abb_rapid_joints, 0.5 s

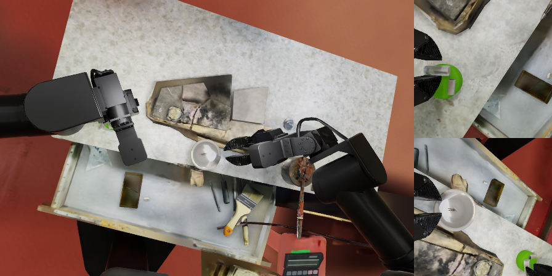R joints -83 -72 91 -121 -25 16 70, 331 -170 113, -22 45 -87, 89 45 0, 17. L joints -74 52 -86 -122 -17 13 -86, 368 131 66, -1 -1 -100, -53 85 0, 22. Camera 297 73 860, 8 -22 -97, 22 -95 23
T_ROB_R: MoveAbsJ [-82.9,-71.6,90.8,-121.2,-25.4,15.5,70.0], vmax, fine, tool0;
T_ROB_R: g_MoveTo 17.4;
T_ROB_L: MoveAbsJ [-73.8,51.6,-86.4,-122.4,-16.9,13.5,-85.9], vmax, fine, tool0;
T_ROB_L: g_MoveTo 22.0;

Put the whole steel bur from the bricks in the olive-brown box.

T_ROB_R: g_MoveTo 17.7;
T_ROB_L: MoveAbsJ [-81.0,31.2,-85.8,-97.2,-12.8,-4.3,-88.5], vmax, fine, tool0;
T_ROB_L: g_MoveTo 34.2;
